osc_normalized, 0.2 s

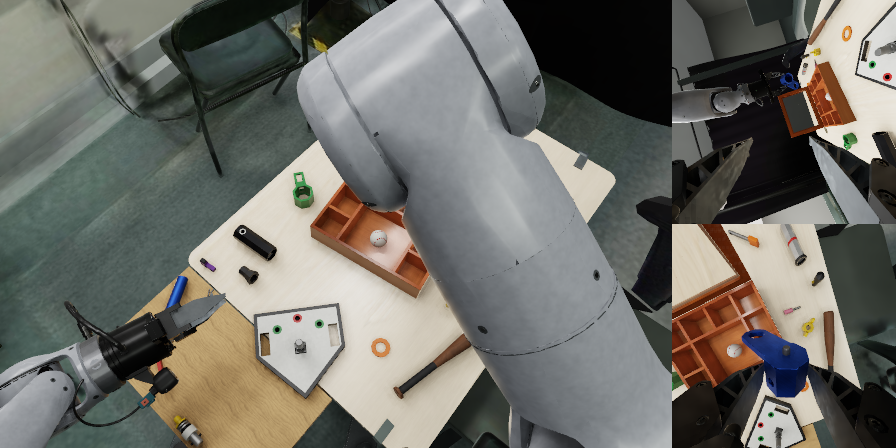R 304 -329 190, -6 -14 -99, -100 -1 6, 42. L 372 24 258, 9 -99 -6, 29 8 -95, 66. Camera 91 -19 902, 41 -23 -88, -48 -88 0

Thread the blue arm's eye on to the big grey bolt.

[0.047, 0.072, 0.072, 0.045, -0.017, 0.019, 1.00, 0.004, 0.006, 0.039, -0.075, 0.000, -0.001, -0.73]
